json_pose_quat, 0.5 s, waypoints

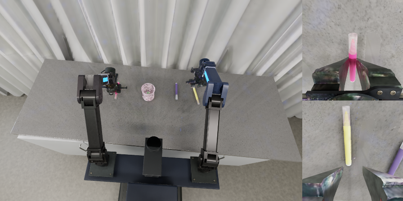R 523 -273 58, 8 6 -99, -18 98 5, 40. L 468 271 39, 25 -2 -97, 1 100 -2, 14. Camera -88 9 1015, 45 2 -89, 5 -100 1
{"right": {"position": [0.523, -0.273, 0.058], "rotation": [0.045, -0.088, 0.995, 0.028], "gripper": 0.040}, "left": {"position": [0.468, 0.271, 0.039], "rotation": [0.128, 0.003, 0.992, -0.010], "gripper": 0.014}}

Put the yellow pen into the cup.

{"right": {"position": [0.521, -0.281, 0.044], "rotation": [0.033, -0.096, 0.995, 0.005]}, "left": {"position": [0.464, 0.276, 0.030], "rotation": [0.123, 0.004, 0.992, 0.000], "gripper": 0.000}}
